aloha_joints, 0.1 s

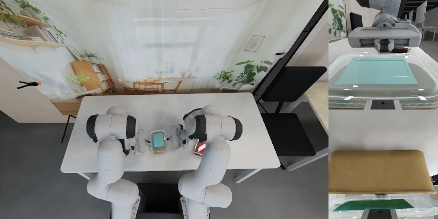R joints -15 28 15 -141 76 114 60, 383 -48 83, -11 94 -33, -99 -12 0, 0. L joints -13 27 18 -148 -93 101 -141, 367 95 70, 13 -94 -33, -99 -14 -1, 0. Camera -148 -40 1255, 57 2 -82, 2 -100 -1
[-0.232, 0.470, 0.319, -2.585, -1.630, 1.771, -2.469, 0.00, -0.256, 0.483, 0.264, -2.453, 1.324, 1.983, 1.045, 0.00]

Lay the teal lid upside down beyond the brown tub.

[-0.250, 0.418, 0.302, -2.606, -1.643, 1.781, -2.501, 0.00, -0.242, 0.447, 0.288, -2.480, 1.351, 1.983, 1.055, 0.00]
